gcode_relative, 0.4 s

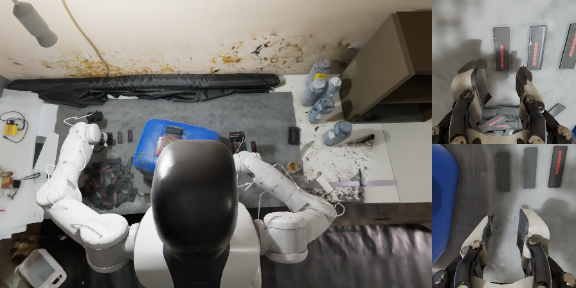R 355 -174 94, 37 3 -93, 7 -100 0, 33. L 480 475 48, 25 2 -97, 8 -100 0, 34. Camera 11 -43 1351, 31 -2 -95, -3 -100 1

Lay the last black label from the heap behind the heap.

T1 G91 G1 X0.0 Y0.0 Z0.0 A0.0 B0.0 C0.0 S34.1
T2 G91 G1 X-39.1 Y-3.3 Z66.7
